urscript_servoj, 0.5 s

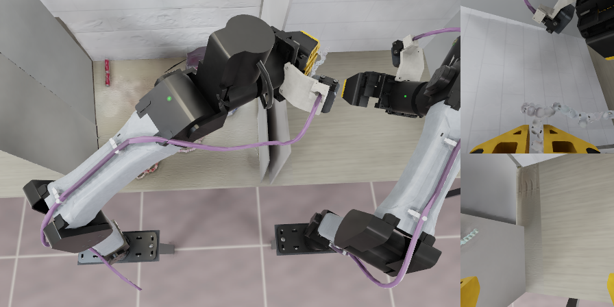R joints -32 80 94 -84 -33 -20, 274 -329 291, 52 31 -79, -1 -93 -37, 93. L joints -58 101 120 -35 -1 74, 273 -175 446, 52 -81 -27, -37 7 -92, 6. Camera -28 -31 878, 30 -2 -95, -5 -100 0
servoj([-0.5645, 1.3988, 1.6342, -1.4728, -0.5706, -0.3454]) # right
rq_move(0) # right
servoj([-1.0131, 1.7677, 2.0949, -0.6042, -0.0093, 1.2857]) # left
rq_move(240) # left

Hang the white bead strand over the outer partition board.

servoj([-0.9503, 1.5913, 1.7405, -0.7000, -0.0022, 0.9391]) # left
rq_move(255) # left
